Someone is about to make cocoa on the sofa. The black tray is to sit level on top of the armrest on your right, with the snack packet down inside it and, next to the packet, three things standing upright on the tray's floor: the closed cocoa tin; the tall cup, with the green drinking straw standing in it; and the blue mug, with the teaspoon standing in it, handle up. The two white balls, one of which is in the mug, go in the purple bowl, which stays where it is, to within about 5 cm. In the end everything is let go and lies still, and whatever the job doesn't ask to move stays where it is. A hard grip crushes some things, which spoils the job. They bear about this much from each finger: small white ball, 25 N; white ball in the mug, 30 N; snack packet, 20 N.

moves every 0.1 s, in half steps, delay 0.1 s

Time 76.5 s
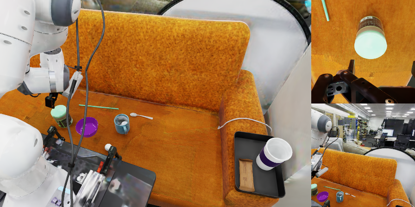C553 R370718416471596502483497402088e424561373

R506574527500492496500
R512556525500494494500
R514538525500496494500
R516530523500496494500
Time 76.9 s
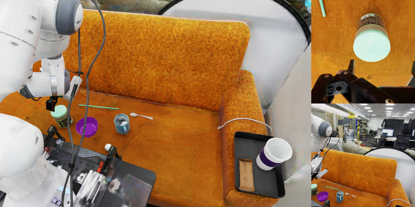C553 R369724417470595502485497401088e423567375

R516526521500496494500
R515528519500496494500
R513524517
R507520513
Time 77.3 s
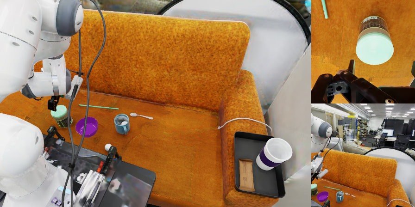C553 R370726418472596501486497401088e423569376

R501512508
R500504504
hold
R502496498
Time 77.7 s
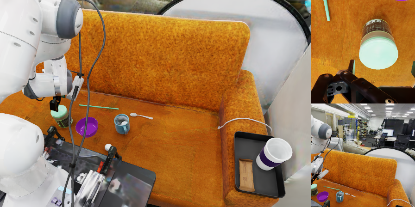C553 R370728419472596501487498401088e422570376

R502494498
R502494496
R502494496
R502494496
R502494496
R502494496
R502494496
R502494496
R500494496
R500494496
R500496496
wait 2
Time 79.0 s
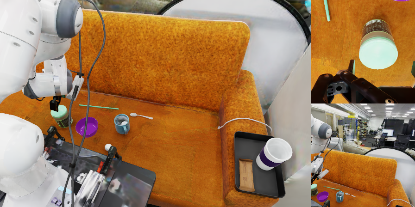C553 R371727419473596501487498401088e422570376

hold
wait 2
R496510502498502502500
R492520503
R488536503496502504500
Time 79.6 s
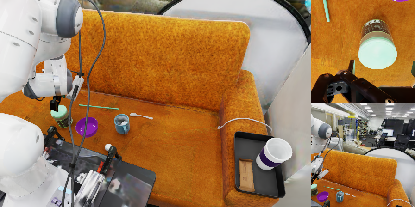C553 R371727419473596501487497401088e422570376

R482554505494502504500
R477566508494502504500
R473574512496502504500
R469576514
